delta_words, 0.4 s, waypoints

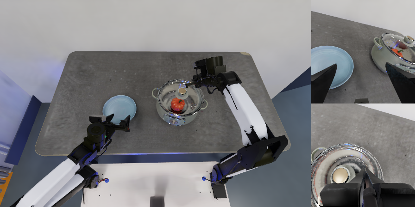R 203 626 500, -23 77 59, 93 0 36, 0. L -151 692 334, 37 37 85, 90 -36 -24, 88. Camera 876, 2 86 51, 100 -2 0

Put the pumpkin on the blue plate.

R left 29 down 15 near 23 ccw 1 tipright 2 open 71 L tipaway 0
